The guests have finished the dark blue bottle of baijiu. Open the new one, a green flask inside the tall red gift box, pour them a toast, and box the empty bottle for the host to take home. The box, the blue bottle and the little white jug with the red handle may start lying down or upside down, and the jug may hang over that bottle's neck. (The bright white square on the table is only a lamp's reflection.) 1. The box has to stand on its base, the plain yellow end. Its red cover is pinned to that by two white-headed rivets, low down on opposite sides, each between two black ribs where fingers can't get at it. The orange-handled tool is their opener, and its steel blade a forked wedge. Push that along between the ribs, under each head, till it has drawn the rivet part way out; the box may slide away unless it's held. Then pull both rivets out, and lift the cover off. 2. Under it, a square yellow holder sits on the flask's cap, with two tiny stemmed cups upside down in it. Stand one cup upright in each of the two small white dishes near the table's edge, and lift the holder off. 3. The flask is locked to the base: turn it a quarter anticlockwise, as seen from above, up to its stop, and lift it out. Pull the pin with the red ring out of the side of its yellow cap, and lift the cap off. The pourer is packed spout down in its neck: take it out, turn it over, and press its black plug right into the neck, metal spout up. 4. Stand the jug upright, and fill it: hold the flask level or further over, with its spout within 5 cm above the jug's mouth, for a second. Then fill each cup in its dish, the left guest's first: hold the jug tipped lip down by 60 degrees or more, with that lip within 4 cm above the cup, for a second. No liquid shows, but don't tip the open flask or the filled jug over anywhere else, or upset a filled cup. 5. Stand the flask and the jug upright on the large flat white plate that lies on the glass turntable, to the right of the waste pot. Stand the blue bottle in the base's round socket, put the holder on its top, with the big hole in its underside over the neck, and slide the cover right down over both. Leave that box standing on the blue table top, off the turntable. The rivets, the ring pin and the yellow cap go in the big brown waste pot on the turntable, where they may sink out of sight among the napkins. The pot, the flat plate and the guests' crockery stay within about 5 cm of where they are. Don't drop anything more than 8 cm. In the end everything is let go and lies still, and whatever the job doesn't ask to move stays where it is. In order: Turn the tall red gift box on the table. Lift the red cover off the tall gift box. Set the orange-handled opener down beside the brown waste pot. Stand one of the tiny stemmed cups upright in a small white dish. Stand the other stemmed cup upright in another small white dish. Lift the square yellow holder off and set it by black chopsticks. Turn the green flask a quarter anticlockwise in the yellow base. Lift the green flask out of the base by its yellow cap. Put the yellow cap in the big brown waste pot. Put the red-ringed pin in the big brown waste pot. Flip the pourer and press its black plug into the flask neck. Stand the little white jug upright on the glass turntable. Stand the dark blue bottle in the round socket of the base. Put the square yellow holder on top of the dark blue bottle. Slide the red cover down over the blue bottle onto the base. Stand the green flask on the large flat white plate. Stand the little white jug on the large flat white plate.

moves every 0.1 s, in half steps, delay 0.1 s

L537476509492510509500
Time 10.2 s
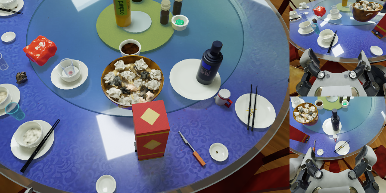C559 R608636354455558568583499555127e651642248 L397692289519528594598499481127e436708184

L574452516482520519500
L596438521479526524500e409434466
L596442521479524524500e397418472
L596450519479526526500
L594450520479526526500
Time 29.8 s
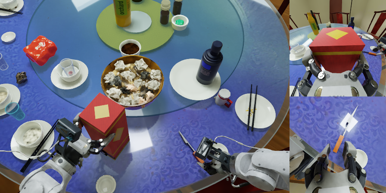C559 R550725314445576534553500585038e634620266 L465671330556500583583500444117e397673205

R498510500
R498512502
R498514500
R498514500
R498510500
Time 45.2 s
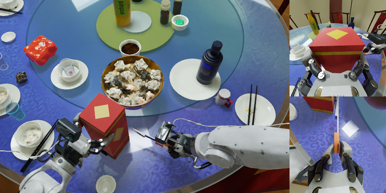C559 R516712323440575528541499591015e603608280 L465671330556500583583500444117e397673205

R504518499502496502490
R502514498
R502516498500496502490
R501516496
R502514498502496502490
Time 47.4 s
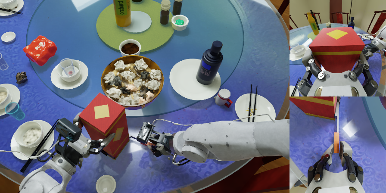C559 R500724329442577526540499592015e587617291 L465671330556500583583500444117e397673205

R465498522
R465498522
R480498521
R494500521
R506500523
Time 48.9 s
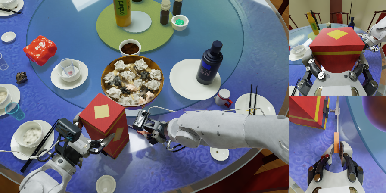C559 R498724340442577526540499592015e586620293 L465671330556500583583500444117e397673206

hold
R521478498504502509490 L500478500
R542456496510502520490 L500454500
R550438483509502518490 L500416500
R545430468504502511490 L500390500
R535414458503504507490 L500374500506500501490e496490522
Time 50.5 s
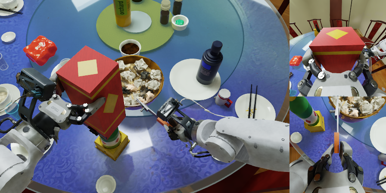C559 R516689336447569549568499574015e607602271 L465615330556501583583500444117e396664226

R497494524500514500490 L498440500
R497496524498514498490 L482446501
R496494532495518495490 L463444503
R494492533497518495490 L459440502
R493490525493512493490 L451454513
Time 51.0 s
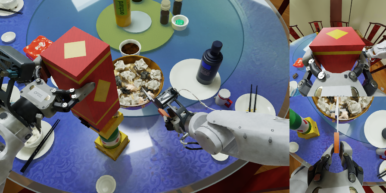C559 R516687344458572555579499562015e601602273 L459601330556500583583500444117e397659233

R495490517488506489490 L441466523e508494522
R492482519487506491490 L431470530e508496524
R493486513493504495490 L454476518
R492482511488502489490 L452488517
R493480507477500483490 L443500524
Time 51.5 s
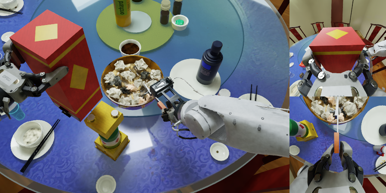C559 R516686346468582547581499558015e594601274 L447596335556500583583501444117e398658235

R489476512486500489490 L449500521
R491476513486500489490 L465524514
R493478507477500483490 L469548510
R489478512484500489490 L474546509
R489482512487500491490 L483548503500500500490
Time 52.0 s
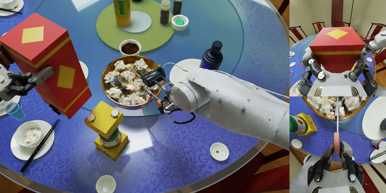C559 R515681348478592533581499559015e584601276 L438603339556500583583500444117e397660233

R495484507482500488490 L490558498
R492480509482502488490 L490574500e500540469
R494486509489502492490 L494550499e503530482
R494488509489500492490 L496544499
R495486507484500489490 L494554499
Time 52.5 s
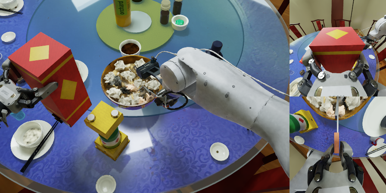C559 R514676349488598518581499559015e574606281 L436618339557499582582501443117e397668226

R492482511482500488490 L492574500
R492488509489500492490 L492550498
R495498507 L494550499
L492556498
L492574498
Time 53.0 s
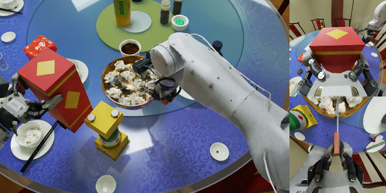C559 R513674350494599510581499559015e566611284 L435634339556500583583501444117e398674220

L496548499e512530488
L496548499e514532490
Re491494492 L494554499
Re489494492 L492572498
R504496503 L494548499
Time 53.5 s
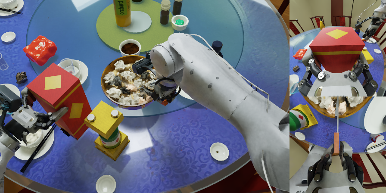C559 R512674350494599509581499559015e565611284 L434647339557500582582501443117e400680216

L494548501
L492556500
L492568500
L494544501
L494532501
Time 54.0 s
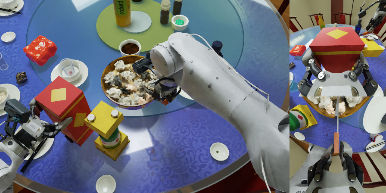C559 R513674350494599510581499559015e565610283 L433662339557500582582501443117e403686212

L496532501
L496534501
L496526499
L496514499
L498512502
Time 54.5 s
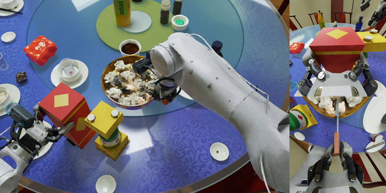C559 R513674350494599510581499559015e565610283 L432670339557500582582500443117e406689211

L498510502
Re491496492 L498512502
Re491494492 L498510500
R504500503 L498510500
L498510502
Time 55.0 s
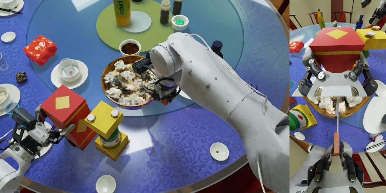C559 R513674350494599510581499559015e564610282 L432673339557500582582501443117e406690210

L498506502
L498502500500500498514
L498500500500500498510e494492499
L498500502500500498509e494492499
hold
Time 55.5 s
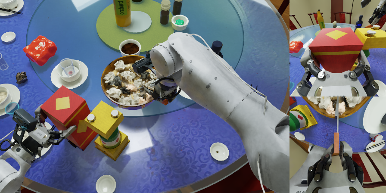C559 R513674350494599510581499559015e565609282 L432674339557499582582500443126e406690209

hold
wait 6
R503500496509500508490 L485500475
R506502491518500514490 L467500449
R514498482518502514490 L459502439
R507498485509500506490 L475502463
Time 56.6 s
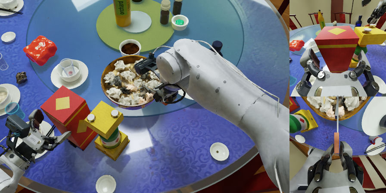C559 R513674350486597520581499559015e571603277 L427674331557499582582500443126e404686203

R510502481512496511490 L486494465491498506460e479458459
R510504480523494519490 L491486453482498509460e473436448
R520508461519488518490 L504478456475498515460
R518512450513482517490 L521474465468498518460
R519518443509474518490 L530468469468498520463
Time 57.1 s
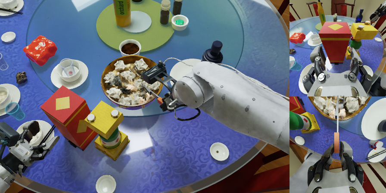C559 R516676344471590533576501565015e586596269 L426670322554518582584495446068e399673194

R522522439505468515490 L530468471468498520478
R520532447504468513490 L532466474468498520493
R515540456504468513490 L531464477470498521500
R508554471502470511490 L531466486470496519500
R501566486502470511490 L532468492470496519500
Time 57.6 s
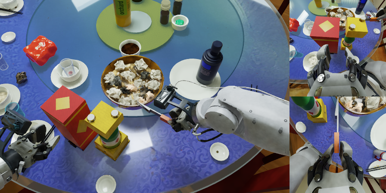C559 R519684332451583526553505585015e600597268 L433663316545550574587492452046e395654196

R494574501503474507490 L533474498472498519500
R492576511503480505490 L528478503474498517500
R491564515503484505490 L519484506479496514500
R490564520502486502490 L519486510481496513500
R487566526504484503490 L522486512481496513500
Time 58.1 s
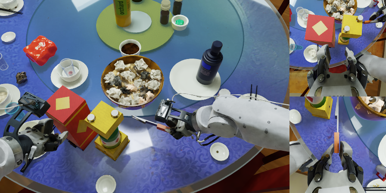C559 R517700335442580519534503594015e600605278 L440658317536570561589493456046e395629205

R486570528504484503490e487552555 L522486512479496514500
R493548517502492502490 L513492509486498510500
R489546516502490502490 L515492515486498511500
R483554523506486503490 L523492519479496512500
R485564524504486503490 L528486522481496515500
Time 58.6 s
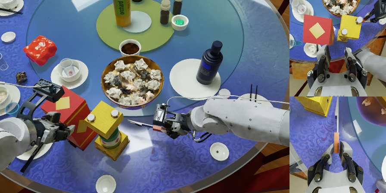C559 R514713339439578515523500597015e597614287 L445655319528581551591494459046e402612213

R491556517502490502490 L528486526479494514500
R495544513 L528488526477494514500
R498536508500496500490 L526488523481496513500
R499520506 L513494515491498506500
R499514504 L512494512491498506500
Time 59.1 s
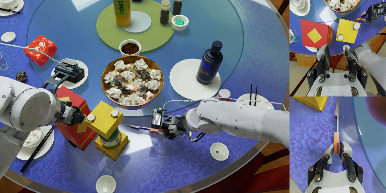C559 R512724342437577511516499599015e594622293 L451652325517592537593498464046e415598228

R499510504 L512496511489498506500
R500512502 L516494513491500506500
R502508502 L510496510493498505500
R502508502 L511496508493498505500e533482517
R500508502 L509496506493498505500e536482515
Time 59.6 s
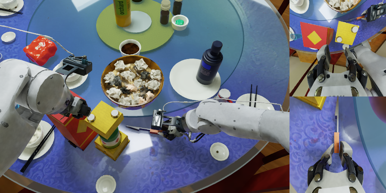C559 R512726342437577511516499599015e593624294 L454651327512595529594499466046e422595234

R499508504 L505496507493498505500
R501508504 L505496507493500505500
R501506504502500500521 L503500505
R502504502500500500521 L504500503
R500502500500502500517
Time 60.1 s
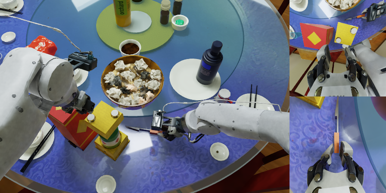C559 R512728343437577511516499599032e593625295 L456650329508596525594501467046e428592238

R502502502
hold
hold
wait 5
L504528503
L505550505500498498500
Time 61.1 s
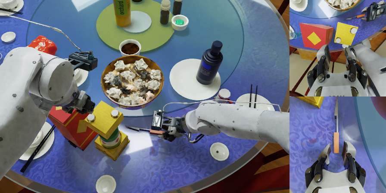C559 R512728343437577512517499599035e593625295 L457651329509596526594500466046e428593239

L502558502
L498534502
L498526500
L498526502e506496501
L498528500e506496501
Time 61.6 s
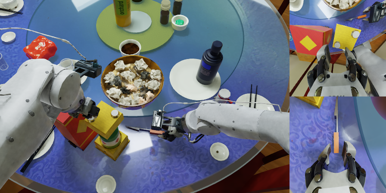C559 R512728343437577512517499599035e593625295 L457661330510596525594499467046e427594240

L498522500
L498516500
L498514500
L498514500
L498516500
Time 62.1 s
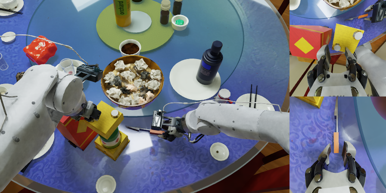C559 R512728343437577512517499599035e593625295 L458664330509596525594499467046e427594240

L496516499
L496514499
L496508499500498500460
L496504499500498500460
L498502502500498500467
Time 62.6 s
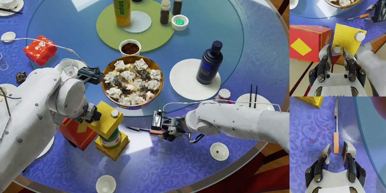C559 R512728343437577512517499599035e593625295 L457667330509596525594500467022e427594241

L498502500500498500479
L498500500500500500479
L498500500500500500479
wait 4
R505456497 L500478500
R509412494496500501500 L500454500
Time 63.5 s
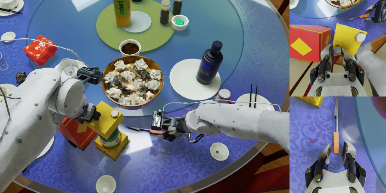C559 R513726342438577511517499599035e594624294 L457666329509597524595499468022e427594240

R498412489488506510518 L502440502
R489442484479510516518 L502440500503500496490
R489466471470510519511 L500456488503494486490
R486468475470512519500 L497470475503490476490
R486470477470512519500 L491484464502488468490
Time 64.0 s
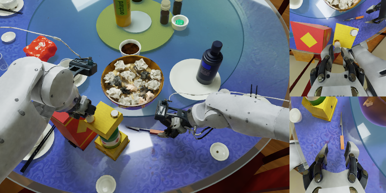C559 R511711338428570502524522595052e600620290 L456655327516595525595491472022e424594235

R485470475470512519500 L490490457501486465490
R486472475470514519500 L488492455501486464490e444526440
R485472473470512521500 L490492455501486464490
R485472471468512520500 L490494457501486464490
R485472471468512518500 L494494458501486464490
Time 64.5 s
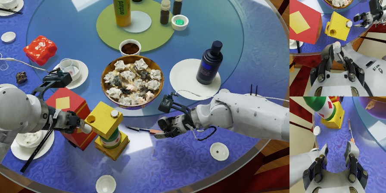C559 R507703332417555494529552581052e606623290 L454653316542585530591461484022e410602221

R485472471470512519500 L499498461501486464490
R485472471470512521500e531524500 L503502466501486464490
R486472469468512520500e533526500 L508508469501486464490
R483472470468512520500 L514512472503486462490
R483472470470510521500 L521518476503488462490
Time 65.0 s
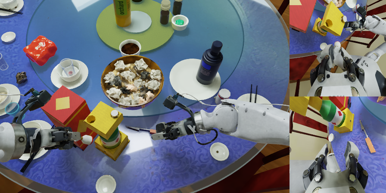C559 R504695326408537492526577559052e612627290 L454654308563568538574433495022e399620208

R486472469468512518500 L525522478503488462490
R486472469468512518500 L530526483503488462490
R486470469470510521500 L533530486503490462490
R485472471468512520500 L541536490501490464490
R485472471468512520500 L544542494501488464490
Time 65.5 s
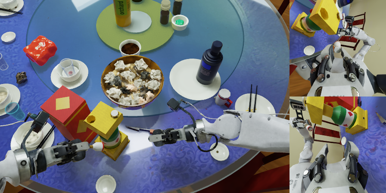C559 R501688320402518495516594531052e617631289 L461662305577543548549413500022e393644199

R486472469468512520500 L548546495501490462490
R485470471468512520500 L549548497503490462490
R487472471472510517500 L545548497501490465490
R488476475477508514500 L540542495500492469490
R492480480479508512500 L533534498501494476490
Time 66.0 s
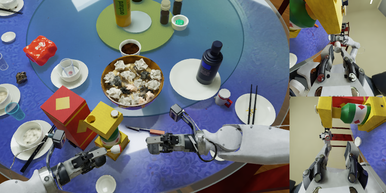C559 R497681314400503503503600505052e621635288 L472672305581516557519402500022e394658195

R494488487488504508500 L519520498498498487490e499498504
R498496491 L515514499500498490490e499502504
L514512501502496488490
L516516499500496488490
L512510500500498490490
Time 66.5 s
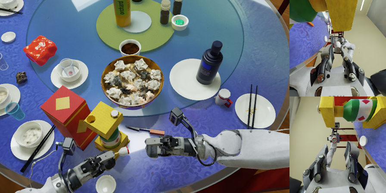C559 R497680313400500505500600500052e622636288 L476677305580507559508400501022e395662196

L510506500502498492490
L508506502501498494490
L508506502502498492490
L508506502502496492490
L506506503501496494490
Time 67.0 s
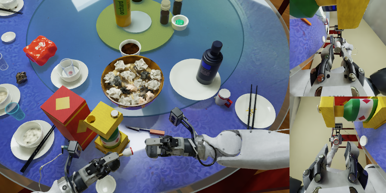C559 R497680312400499504499600500052e622636288 L479679305580502561502400500022e396667195

L504502501
hold
hold
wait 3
R481498494
R465498489
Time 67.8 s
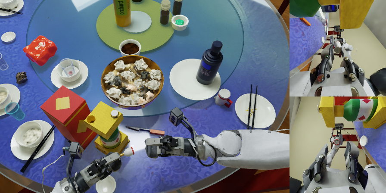C559 R496680313400499505499600500052e621636289 L479680305579500561500400500022e397669195

R461498482
R474500489
R480500490
R481500492
R483500493
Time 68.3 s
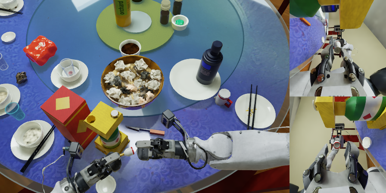C559 R489679310400499505499600500052e616636291 L479680305579500561500400500022e397669195

R487500493
R489502494
R487500493
R485500493
R487500493
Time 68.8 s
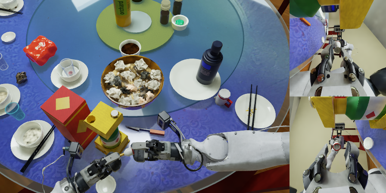C559 R486679309400499505499600500052e613635293 L479680305579500561500400500022e397669195

R494502497500500500460
R498502500500500500460
R500502500500500500460
R500500500502500500475
R500500500502500500475
